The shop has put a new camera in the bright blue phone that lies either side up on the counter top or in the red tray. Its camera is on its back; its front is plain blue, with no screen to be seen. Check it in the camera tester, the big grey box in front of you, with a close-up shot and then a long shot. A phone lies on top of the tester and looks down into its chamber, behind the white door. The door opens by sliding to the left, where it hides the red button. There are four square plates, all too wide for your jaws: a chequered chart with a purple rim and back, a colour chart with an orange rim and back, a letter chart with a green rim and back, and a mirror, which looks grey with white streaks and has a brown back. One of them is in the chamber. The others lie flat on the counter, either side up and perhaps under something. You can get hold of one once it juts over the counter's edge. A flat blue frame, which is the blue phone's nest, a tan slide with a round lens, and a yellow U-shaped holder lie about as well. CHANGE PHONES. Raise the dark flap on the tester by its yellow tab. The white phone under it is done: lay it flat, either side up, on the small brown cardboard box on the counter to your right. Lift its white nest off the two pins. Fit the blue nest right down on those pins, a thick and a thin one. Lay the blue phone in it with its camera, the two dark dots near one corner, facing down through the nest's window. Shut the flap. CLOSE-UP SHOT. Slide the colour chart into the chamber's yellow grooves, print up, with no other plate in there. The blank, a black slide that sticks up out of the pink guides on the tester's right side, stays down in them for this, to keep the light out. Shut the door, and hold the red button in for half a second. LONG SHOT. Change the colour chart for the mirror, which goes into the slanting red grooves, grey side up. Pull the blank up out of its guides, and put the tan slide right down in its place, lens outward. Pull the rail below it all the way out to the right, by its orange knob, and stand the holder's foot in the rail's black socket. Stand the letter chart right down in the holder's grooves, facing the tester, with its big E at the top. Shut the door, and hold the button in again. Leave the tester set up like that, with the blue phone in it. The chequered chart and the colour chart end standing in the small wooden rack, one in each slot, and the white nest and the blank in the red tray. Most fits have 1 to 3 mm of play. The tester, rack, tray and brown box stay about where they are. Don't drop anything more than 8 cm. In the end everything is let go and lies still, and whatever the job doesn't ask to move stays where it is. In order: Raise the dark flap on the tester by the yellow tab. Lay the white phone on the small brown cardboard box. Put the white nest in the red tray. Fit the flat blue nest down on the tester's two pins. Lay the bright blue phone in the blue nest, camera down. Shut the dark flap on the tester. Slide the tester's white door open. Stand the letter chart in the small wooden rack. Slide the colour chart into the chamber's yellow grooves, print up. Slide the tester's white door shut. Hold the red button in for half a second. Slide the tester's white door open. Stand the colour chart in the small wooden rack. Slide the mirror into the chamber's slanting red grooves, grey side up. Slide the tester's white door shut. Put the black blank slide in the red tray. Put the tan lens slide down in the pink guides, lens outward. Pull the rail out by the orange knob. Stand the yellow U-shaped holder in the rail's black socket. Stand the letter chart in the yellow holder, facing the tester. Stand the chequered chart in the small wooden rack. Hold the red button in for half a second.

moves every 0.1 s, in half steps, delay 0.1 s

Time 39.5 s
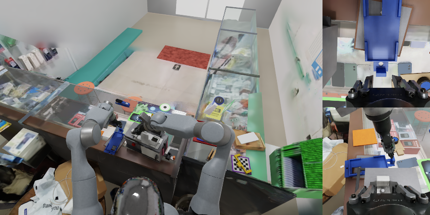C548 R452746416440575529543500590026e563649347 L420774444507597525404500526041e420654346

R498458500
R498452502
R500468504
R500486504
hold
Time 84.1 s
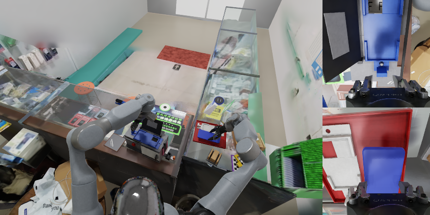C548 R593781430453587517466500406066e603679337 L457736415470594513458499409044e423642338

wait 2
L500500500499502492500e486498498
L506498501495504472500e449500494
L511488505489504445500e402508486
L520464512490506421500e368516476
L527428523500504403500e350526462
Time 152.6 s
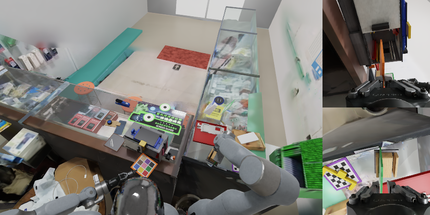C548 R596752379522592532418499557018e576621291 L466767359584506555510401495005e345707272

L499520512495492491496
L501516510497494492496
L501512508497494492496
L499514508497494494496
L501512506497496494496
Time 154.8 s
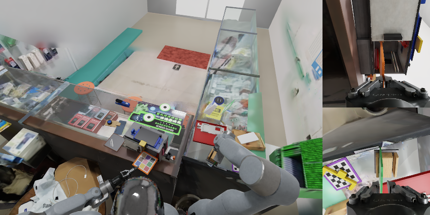C548 R596752379522592532418499557018e576621291 L467771367579499562499400499005e347722273

L508500501500494500496
L510498501500494500496
L510498501500494498496
L510498501
L512500502500498500496
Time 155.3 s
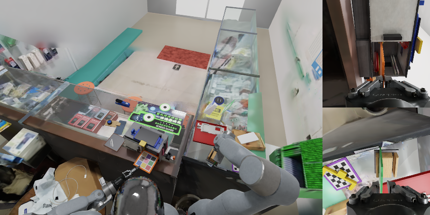C548 R596752379522592532418499557018e576621291 L468771367576499565499400499005e348725272

L512500502
L508498499
L504498500
L504498498
L504498498
L504498498
L504500498
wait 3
L510500517
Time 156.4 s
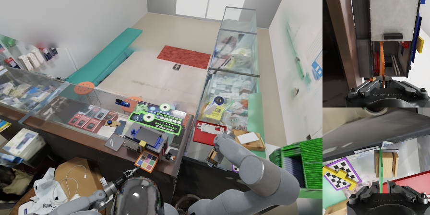C548 R596752379522592532418499557018e576621291 L470771368575499566499400499005e349728273

L519500536
L521500552
L519500556
L519500558
L520500560
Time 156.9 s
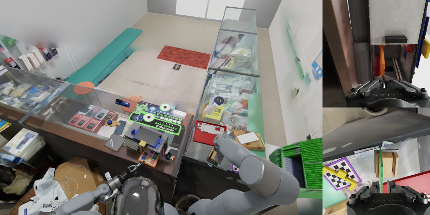C548 R596752379522592532418499557018e576621291 L476771378576499565499400499005e353737276

L511500539
L510500533
L510502535
L513500537
L505500524
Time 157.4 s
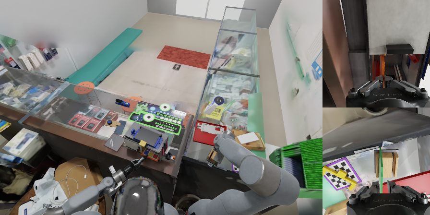C548 R596752379522592532418499557018e576621291 L480771387575499566499400499005e357744280

L504500520
L504502520
L504500520
L504500516
L504500514
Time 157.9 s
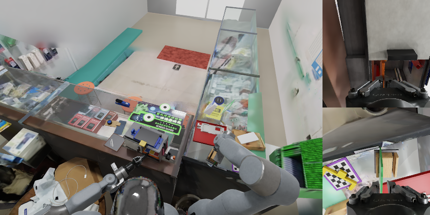C548 R596752379522592532418499557018e576621291 L482771391575499566499400499005e359747283

L502500514
L501500512
L503502512
L501502512
L499500506
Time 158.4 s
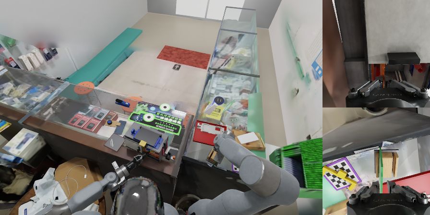C548 R596752379522592532418499557018e576621291 L483771394575499566499400499005e360749284

L499500504
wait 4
L498500502498498500514
L498500502500498500514
L498500500500498500512
L496502500
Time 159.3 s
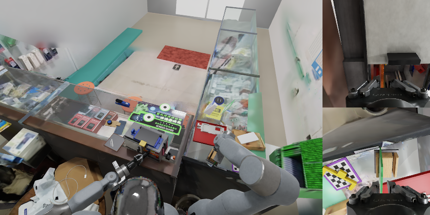C548 R596752379522592532418499557018e576621291 L483771394575499566499400499017e361749284

L496504500
hold
hold
L482500488
L469500474
L460496457500500500506
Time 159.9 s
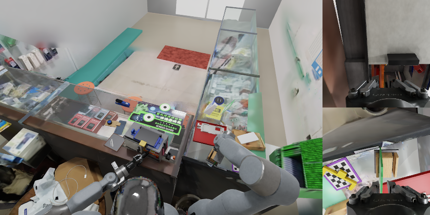C548 R596752379522592532418499557018e576621291 L479771392574499567499400500017e358746282

L461488444500500500506
L468488454
L472480453498500502529
L468470450496498502528
L467462444497498504520
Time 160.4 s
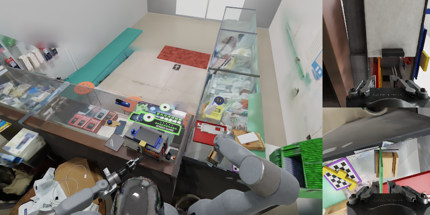C548 R596752379522592532418499557018e576621291 L469768380574502568501400501046e351732275

L485476464496500502505
L482486500496500502520
L469492524496498502519
L463492529499496504514
L471496524
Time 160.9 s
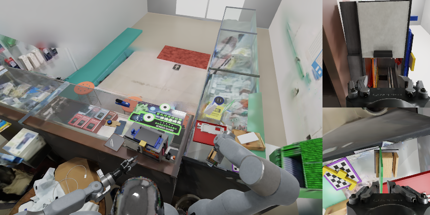C548 R596752379522592532418499557018e576621291 L463764379572506569503400505069e347720273

L478498519498498502500
L484500520
L490498517
L492498517
L494500513
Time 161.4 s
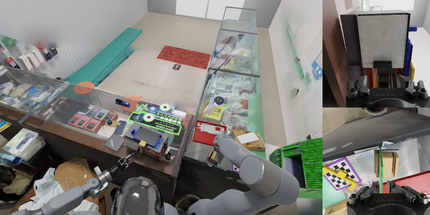C548 R596752379522592532418499557018e576621291 L459763383572507569505400506069e346718273

L494500513
L494500513500498502500
L496498513
L497498510
L499498506
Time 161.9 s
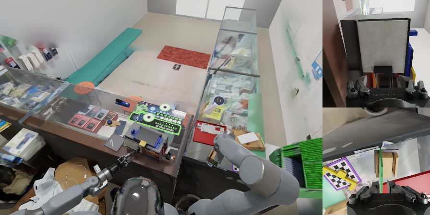C548 R596752379522592532418499557018e576621291 L458764385571508570506400506069e347719273

L499500504
hold
hold
L512500513
L523500525
L528500527
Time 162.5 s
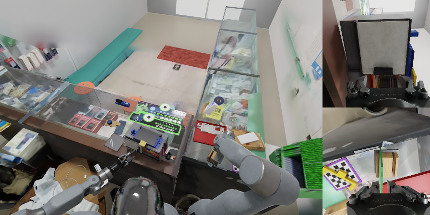C548 R596752379522592532418499557018e576621291 L460764388571508570505400506069e348723274

L523500523
L521502522
L519500522
L510500513500500500473
L503500506500502500473
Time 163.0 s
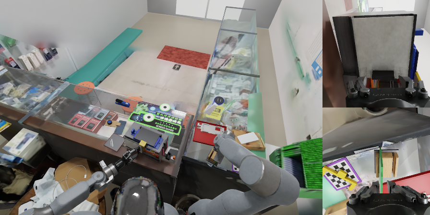C548 R596752379522592532418499557018e576621291 L465764393571508570505400506062e350731277

L500502502500502500481
L498502502500500500494
L498502502500498500494
L498502502500498500494
L519502492500500500504
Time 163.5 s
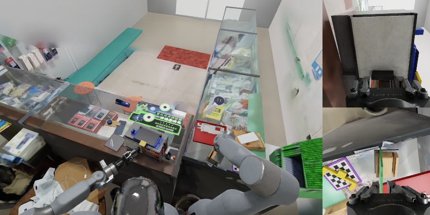C548 R596752379522592532418499557018e576621291 L465764392571508570505400506049e351733277

L538502483
L557500475
L563502470
L549502476
L549500476
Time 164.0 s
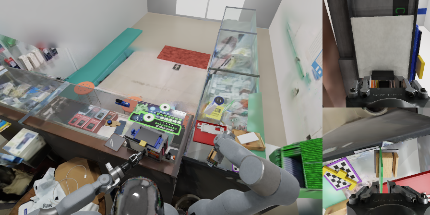C548 R596752379522592532418499557018e576621291 L477764387572507569505400505049e354739278

L555500473
L553500473
L542502479
L534502482
L530500484
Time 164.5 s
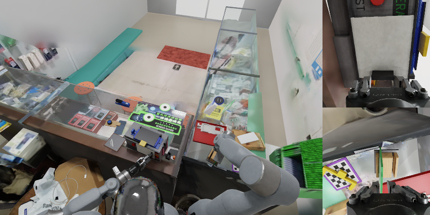C548 R596752379522592532418499557018e576621291 L489764382571507570505400505049e358747279

L523500487
L519502490
L517502490
L515502492
L509502495
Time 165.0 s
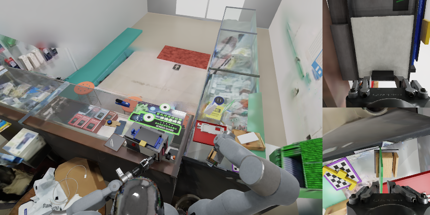C548 R596752379522592532418499557018e576621291 L493764379571507570505400505049e361750279

L509502495
L509502493
L511502493
L511502493
L507500495
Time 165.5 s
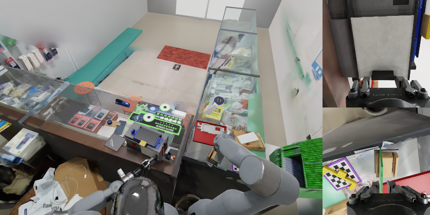C548 R596752379522592532418499557018e576621291 L495764378571507570505400505049e362752279

L504502498
L502502498
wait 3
L502500498498500500519
L502500498498500500519
L502498498500500500515
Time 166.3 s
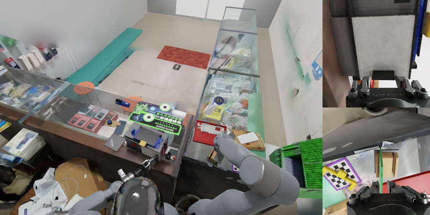C548 R596752379522592532418499557018e576621291 L496765378571508570506400506064e362752279

hold
hold
hold
hold
L482500482
L466498466
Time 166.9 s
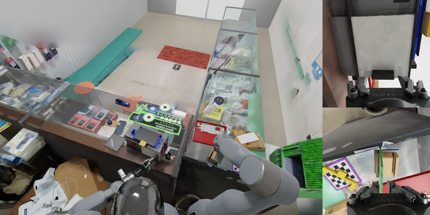C548 R596752379522592532418499557018e576621291 L495764377571508570505400506067e361750278

L452498472507498511494
L450494484515498520494
L454496504521498526487
L464498517524500527490
L467502524522498530484
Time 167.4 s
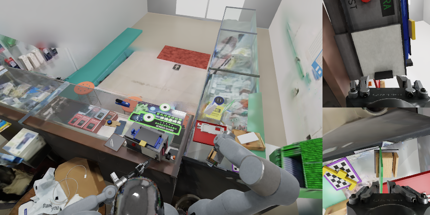C548 R596752379522592532418499557018e576621291 L484764374569510571522403493055e354739275

L463504529524498531489
L463502527524498531484
L461504527524496531490
L463500527524496529485
L463502527524498529489
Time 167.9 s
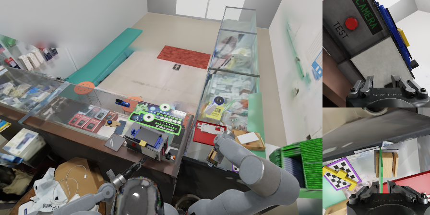C548 R596752379522592532418499557018e576621291 L476764379565513575547416473034e351733276

L463504527524498531484
L461506527522496532489
L463504525522496530485
L463504525524498529490
L461506527524498531490
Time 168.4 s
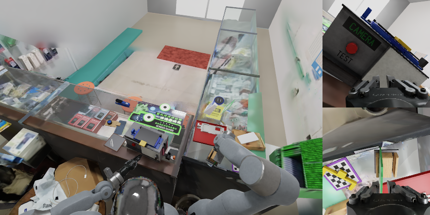C548 R596752379522592532418499557018e576621291 L468764385560512579567439458011e349729276

L461506527522496532495
L463504525522496532492
L463504525522498532500
L461506525522498530500
L465506525522496528500
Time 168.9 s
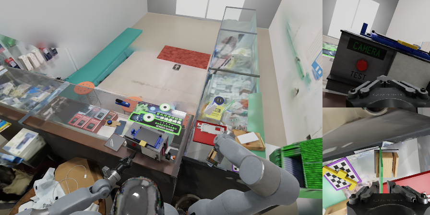C548 R596752379522592532418499557018e576621291 L460765391556511582581470449000e348726276

L474506517514496518500
L479504513510498515500
L479502513510498515500
L480504515510498515500
L483504512509498511500
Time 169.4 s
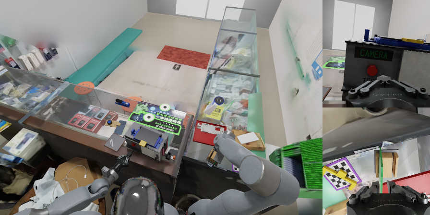C548 R596752379522592532418499557018e576621291 L455765394553510584585488448000e348725276

L485504510507498509500
L487502508505498509500
L487502508505500509500
L487502510507500509500
L487502510505498507500
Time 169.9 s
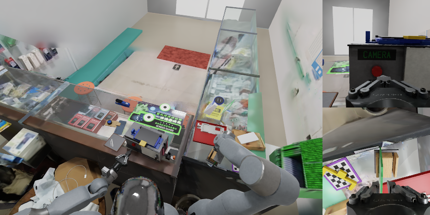C548 R596752379522592532418499557018e576621291 L453766395552509585585498448000e348725276

L491502507
L496500502
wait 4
L504500514
L507500523
L507500523
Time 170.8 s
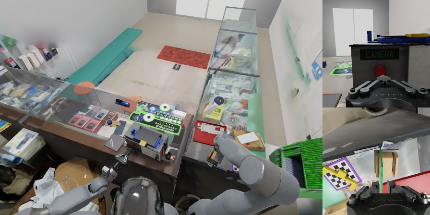C548 R596752379522592532418499557018e576621291 L453766398551509585586499448000e349726277

L502500516
L501500512
L504498514
L504498514
L503498512
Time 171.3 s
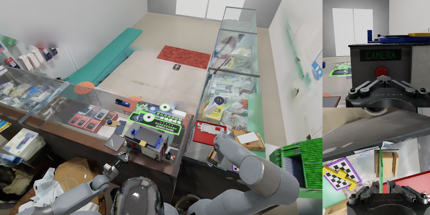C548 R596752379522592532418499557018e576621291 L454767401551509585586499449000e350730278

L501498512
L503498512
L503498512
L501498510
L499498506
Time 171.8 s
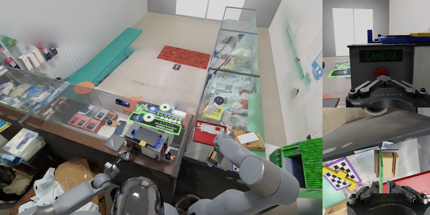C548 R596752379522592532418499557018e576621291 L455767402551509585586499448000e350730279

L499498504
L499498504
L499498504
L499498504
L499498504
L499498504
L499498504
L499498504
L499498504
L499498504
L499498504
L499498504
L499498504
L499498504
L499498504
L499498504
L499498504
L499498504
L499498504
L490496483
L479496462
L486496449509502507514
L500498448514506516508
L517502460517510520512
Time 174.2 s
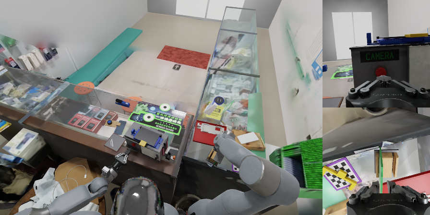C548 R596752379522592532418499557018e576621291 L452766394552507585585508447008e348726276

L525498475521512524506
L530500480523510523513
L528504482523510525510
L528504482521510526515
L525502487523510525510
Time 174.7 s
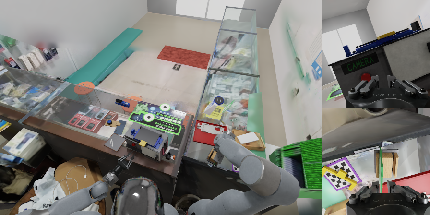C548 R596752379522592532418499557018e576621291 L460765388560502580573538444024e349726276

L529500486523510523515
L527502487523510523510
L528500484523510525515
L526500485523510525510
L530498484523510525515
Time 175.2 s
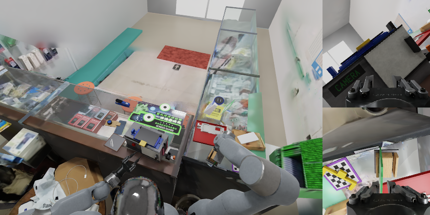C548 R596752379522592532418499557018e576621291 L467765384567500574556566449045e349728277

L530498484523510525510
L532498482523510523514
L530498482521510524510
L532498482521512524512
L532494484523512525507
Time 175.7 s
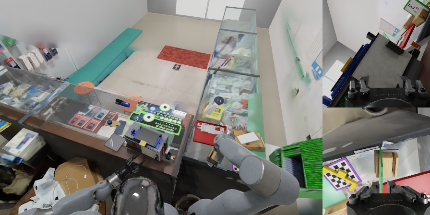C548 R596752379522592532418499557018e576621291 L474765380574501567533586462064e350730278

L530498484523510525506
L532496482523510523500
L532498482523512523500
L528496484521510522500
L517496490514506514500
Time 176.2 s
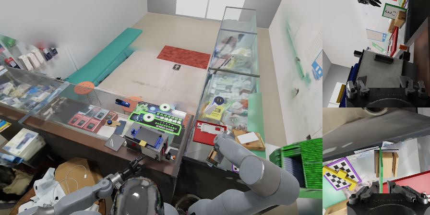C548 R596752379522592532418499557018e576621291 L481765376579505561509597480069e351731280

L517496490511506511500
L517500492512506513500
L515498492509504511500
L513496492507504509500
L511498493505504505500
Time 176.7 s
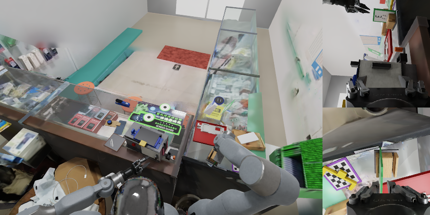C548 R596752379522592532418499557018e576621291 L485764374581508558498599488069e351732281

L509498495507504505500
L511500493507504507500
L511500495507504509500
L507498495504502503500
L504498498
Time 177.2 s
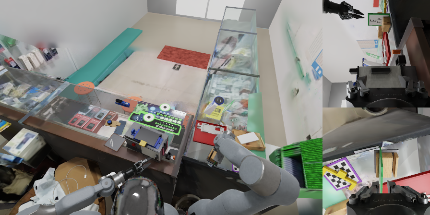C548 R596752379522592532418499557018e576621291 L487764373582509556492600494069e351732282

hold
hold
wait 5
L513500510
L527500521
L527498525
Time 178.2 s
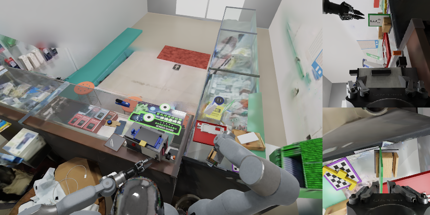C548 R596752379522592532418499557018e576621291 L490764374582509556493600494069e353735283

L523500521
L521502520
L523502519
L512502515500500502473
L503500506500500502473
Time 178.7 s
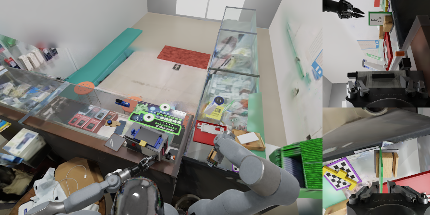C548 R596752379522592532418499557018e576621291 L496764378582509556493600494063e356741287

L498500502500500500481
L498500502500500500494
L498500502500500500494
L498500502500500500494
L479500511500500500504
L458500521
L441500529
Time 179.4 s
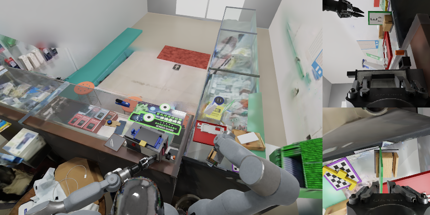C548 R596752379522592532418499557018e576621291 L492765380583509556493600494049e356740287

L435500532
L449500527
L449500527
L443500529
L445500527
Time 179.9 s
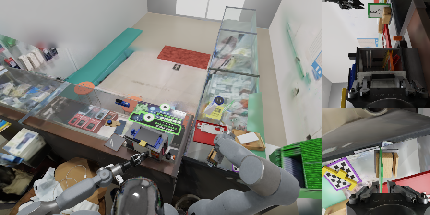C548 R596752379522592532418499557018e576621291 L478765387583509555493600494049e352732285

L457500524
L462500521
L466500518
L472500516
L477500513
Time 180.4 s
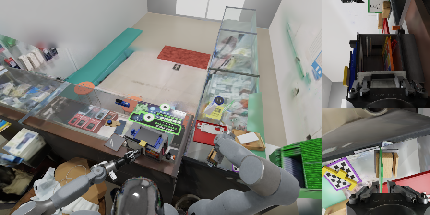C548 R596752379522592532418499557018e576621291 L470765391583509555493600494049e350728283

L481500510
L483500510
L487500508
L487498508
L487498508
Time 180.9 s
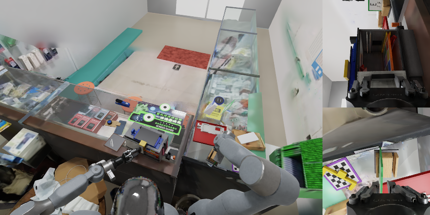C548 R596752379522592532418499557018e576621291 L467765392583509555493600494049e349727283

L487500508
L487500508
L491500507
L495500505
L497498504
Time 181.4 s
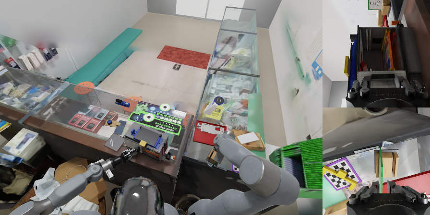C548 R596752379522592532418499557018e576621291 L465765393583509555493600494049e349726283

L497498504
L497500504
L497500504
L497498504
L496498502
L496500502
L496500502
L496500502
L496500502
L496500502
L496500502500498500519
L496500502500498500519
L505500495500502500515
L511502491
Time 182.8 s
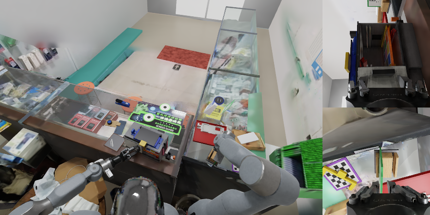C548 R596752379522592532418499557018e576621291 L464764394582510557492600494067e349726283

L507502493
L505500495
L504500498
L486498484
L464496472
L470500451500496500489
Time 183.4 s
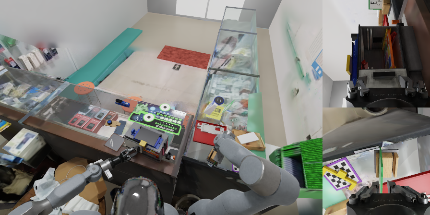C548 R596752379522592532418499557018e576621291 L461764391582509556492600495067e348723281

L490498435502494498489
L507500441500498498491
L531504460501496496467
L553506469505490495468
L564510464501492494478
